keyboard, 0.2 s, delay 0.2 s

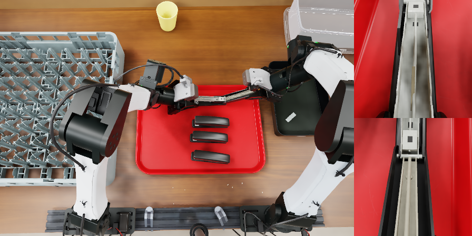R 232 722 313, -60 80 -3, -5 0 100, 26. L 60 769 307, 87 49 3, 4 -1 -100, 29. Camera 785, 0 95 31, 100 0 0

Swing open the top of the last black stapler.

R> d1 f6 x1 L> d1 x29
